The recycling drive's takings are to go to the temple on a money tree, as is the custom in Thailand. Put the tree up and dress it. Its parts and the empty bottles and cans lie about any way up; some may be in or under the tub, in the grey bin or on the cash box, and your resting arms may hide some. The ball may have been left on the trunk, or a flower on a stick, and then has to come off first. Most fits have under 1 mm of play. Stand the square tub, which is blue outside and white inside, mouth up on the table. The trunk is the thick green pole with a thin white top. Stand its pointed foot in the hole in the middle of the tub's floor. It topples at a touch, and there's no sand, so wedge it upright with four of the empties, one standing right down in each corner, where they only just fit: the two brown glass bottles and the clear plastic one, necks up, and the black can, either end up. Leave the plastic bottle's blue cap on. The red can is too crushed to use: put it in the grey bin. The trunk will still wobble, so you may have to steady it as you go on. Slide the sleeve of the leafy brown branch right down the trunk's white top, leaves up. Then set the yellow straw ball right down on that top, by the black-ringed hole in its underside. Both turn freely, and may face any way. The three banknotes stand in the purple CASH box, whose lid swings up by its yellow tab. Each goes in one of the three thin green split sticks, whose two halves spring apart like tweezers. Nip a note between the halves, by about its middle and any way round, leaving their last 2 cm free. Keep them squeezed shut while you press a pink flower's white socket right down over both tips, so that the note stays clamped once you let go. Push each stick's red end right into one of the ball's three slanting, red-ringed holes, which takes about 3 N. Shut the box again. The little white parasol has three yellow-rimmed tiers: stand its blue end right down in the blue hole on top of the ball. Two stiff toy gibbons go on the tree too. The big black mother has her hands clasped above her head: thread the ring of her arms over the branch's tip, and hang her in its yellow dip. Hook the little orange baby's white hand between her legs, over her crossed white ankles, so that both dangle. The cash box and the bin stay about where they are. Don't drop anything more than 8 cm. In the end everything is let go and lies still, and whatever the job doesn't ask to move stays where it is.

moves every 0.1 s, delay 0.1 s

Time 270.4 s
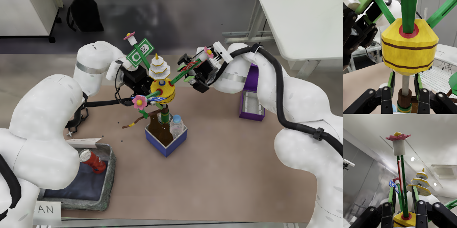C559 R510634363459431440446466577033e592640314 L498667360573500432432501427039e420634300

R516512521 L481500518
R518514524 L479500520
R518514525 L478500523
R518514526 L476499524
R512508517 L485499515
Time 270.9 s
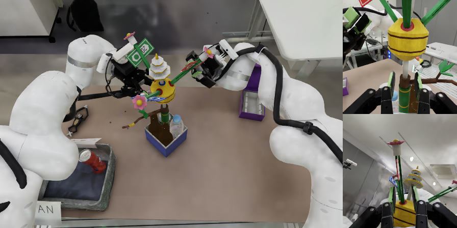C559 R518642376459431441446466577033e594647318 L487668370574500432432501426039e417638304

R513501498502498497500 L485498498499503504540
R514495483504497493500 L482498485499504508540
R522494479505497489500 L470497481499504511540
R526497481505497489500 L465497481498504512539
R525500481504497489500 L469498481498504512530
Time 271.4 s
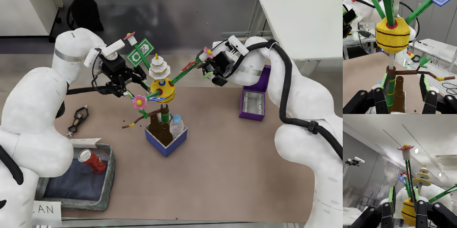C559 R527641371453441434438469572033e598644317 L474666365569508428429489431067e413637304

R512500488502498494500 L484500489499503507521
R514498488503498493500 L482499489499502507513
R519499486504497491500 L475500486498503510500
R525498483505498489500 L467498483499504512500
R527495484505498488500 L468496484499504513500
